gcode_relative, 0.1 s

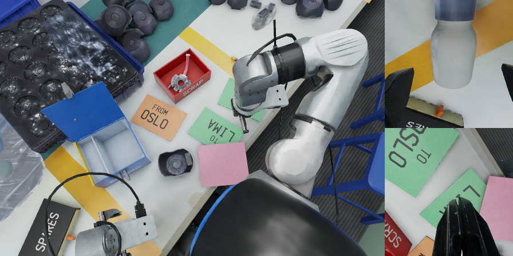R 126 -251 103, -5 -15 -99, -72 69 -7, 0. L 200 156 75, 2 2 -100, -78 62 0, 82. Camera 102 10 690, 18 -25 -95, -82 -57 0

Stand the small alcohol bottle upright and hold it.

T2 G91 G1 X0.1 Y-0.1 Z-5.7 A0.0 B0.0 C0.0 S82.1
